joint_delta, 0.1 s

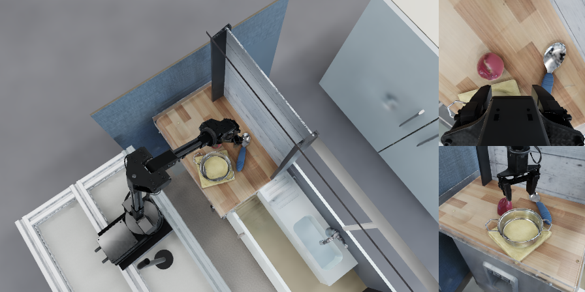R joints 2 17 14 10 59 -49, 330 19 67, -2 0 -100, 74 -68 -1, 49. Camera 125 -196 1110, 17 21 -96, 77 -64 0

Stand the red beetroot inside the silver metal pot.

R523485509497500497502
